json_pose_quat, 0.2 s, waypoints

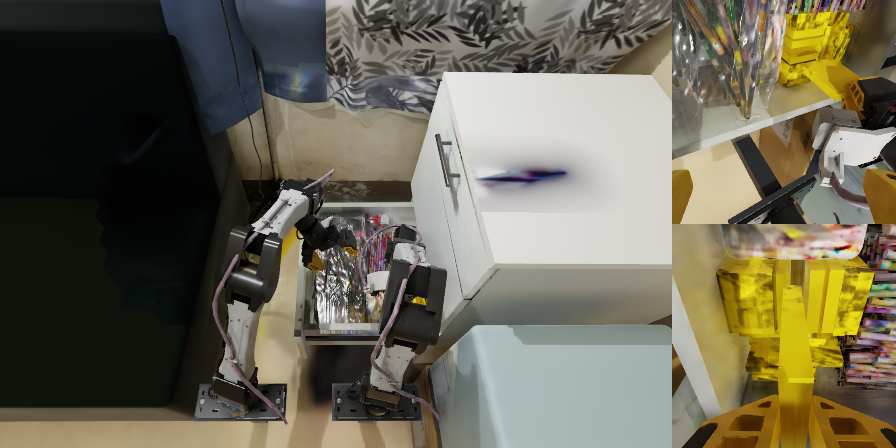R 277 -253 330, -2 -19 -98, 100 1 -2, 12. L 338 -65 416, -32 -55 -77, 14 -83 54, 90. Camera -117 -44 1299, 54 -2 -84, 0 -100 2
{"right": {"position": [0.277, -0.253, 0.330], "rotation": [0.061, 0.700, 0.707, -0.075], "gripper": 0.012}, "left": {"position": [0.338, -0.065, 0.416], "rotation": [0.289, 0.941, 0.021, -0.176], "gripper": 0.090}}

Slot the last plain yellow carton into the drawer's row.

{"right": {"position": [0.286, -0.254, 0.324], "rotation": [0.052, 0.704, 0.705, -0.061], "gripper": 0.000}, "left": {"position": [0.338, -0.060, 0.421], "rotation": [0.287, 0.942, 0.016, -0.173]}}
